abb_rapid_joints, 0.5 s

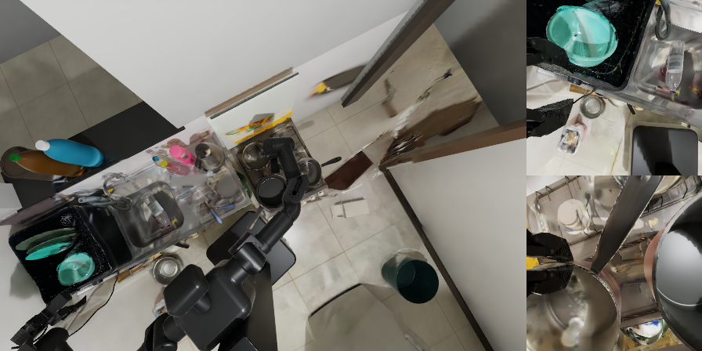R joints -14 -78 17 -61 69 -71 24, 306 -633 76, 9 -1 -100, 56 83 4, 4. L joints 52 87 69 -103 1 15 -97, 392 513 345, 10 -6 -99, -99 -7 -9, 39. Camera 136 -428 1480, 7 -6 -100, -68 -73 0
T_ROB_R: MoveAbsJ [-14.2,-77.5,17.5,-60.7,68.9,-70.9,24.3], vmax, fine, tool0;
T_ROB_R: g_MoveTo 4.4;
T_ROB_L: MoveAbsJ [51.8,87.5,69.4,-102.7,1.3,15.2,-96.7], vmax, fine, tool0;
T_ROB_L: g_MoveTo 38.9;

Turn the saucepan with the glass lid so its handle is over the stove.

T_ROB_R: MoveAbsJ [-33.8,-67.4,32.9,-51.7,105.9,-71.9,-5.9], vmax, fine, tool0;
T_ROB_R: g_MoveTo 0.0;
T_ROB_L: g_MoveTo 39.9;
